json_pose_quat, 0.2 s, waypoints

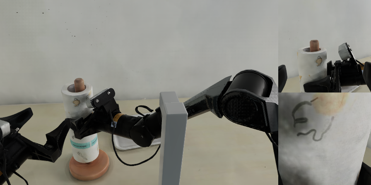R 336 156 208, 59 79 -15, 80 -60 -2, 80. L 180 201 305, 88 -46 12, -46 -89 -1, 99. Camera -257 37 613, 87 -7 -50, -9 -100 0
{"right": {"position": [0.336, 0.156, 0.208], "rotation": [0.297, -0.681, -0.335, -0.580], "gripper": 0.080}, "left": {"position": [0.180, 0.201, 0.305], "rotation": [0.175, 0.643, -0.161, 0.728], "gripper": 0.099}}

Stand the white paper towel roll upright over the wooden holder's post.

{"right": {"position": [0.335, 0.155, 0.188], "rotation": [0.295, -0.687, -0.337, -0.572], "gripper": 0.069}}
